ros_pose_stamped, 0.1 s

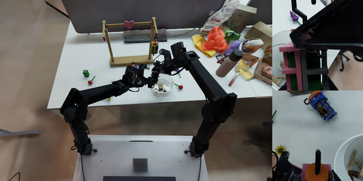R 409 -91 193, 26 59 -76, 16 -81 -57, 43. L 367 -78 153, 36 -84 -41, -57 -55 61, 38. Camera -95 13 865, 48 2 -87, 1 -100 -1
right_pose: {position: {x: 0.4089, y: -0.0907, z: 0.1931}, orientation: {x: -0.938, y: -0.036, z: -0.152, w: 0.309}}
right_gripper: {position: 0.0431}
left_pose: {position: {x: 0.3671, y: -0.0775, z: 0.1531}, orientation: {x: 0.821, y: -0.177, z: 0.317, w: 0.441}}
left_gripper: {position: 0.0378}

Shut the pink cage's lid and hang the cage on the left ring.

right_pose: {position: {x: 0.4142, y: -0.0956, z: 0.1931}, orientation: {x: -0.939, y: -0.029, z: -0.161, w: 0.303}}
right_gripper: {position: 0.0441}
left_pose: {position: {x: 0.3642, y: -0.0798, z: 0.1548}, orientation: {x: 0.816, y: -0.178, z: 0.320, w: 0.447}}
left_gripper: {position: 0.0000}
